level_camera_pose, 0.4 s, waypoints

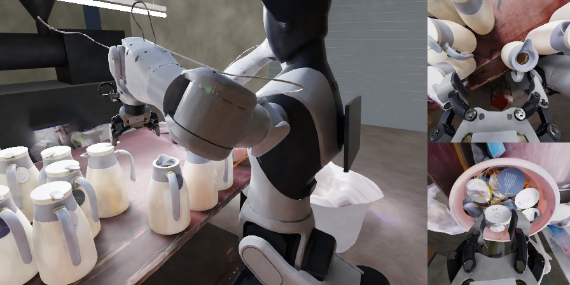R 65 444 1322, 1 100 -1, -73 1 68, 46. L -226 269 720, -19 91 37, 89 0 45, 125. Camera 596, 0 36 93, 100 0 0
R516611581501600499427501568046 L444567430481591537589500545125

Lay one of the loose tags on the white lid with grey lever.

R516608581500600499427500568042
